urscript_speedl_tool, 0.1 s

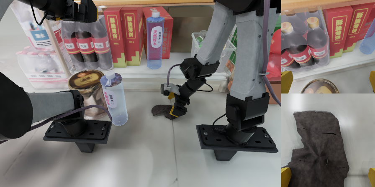R 126 499 472, -52 86 5, 5 -3 100, 93. L -203 114 516, 24 50 83, 96 0 -28, 93. Camera 410, -2 67 75, 100 4 0

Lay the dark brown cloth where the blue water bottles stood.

speedl(in_tool([0.003, 0.010, 0.022, -0.03, 0.04, -0.01]), a=5) # right
rq_move(0) # right
speedl(in_tool([0.000, 0.000, 0.000, 0.00, 0.00, 0.00]), a=5) # left
rq_move(1) # left
